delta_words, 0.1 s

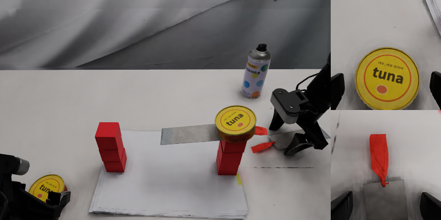R 263 471 386, -32 95 -4, -12 1 99, 73. L -270 452 245, 13 73 67, 98 0 -19, 97. Camera 488, -3 69 73, 100 4 0

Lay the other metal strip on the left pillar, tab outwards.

R left 7 down 1 away 29 tipaway 1 cw 6 tipleft 4 close 1 L right 1 down 12 away 10 tipnear 1 open 1
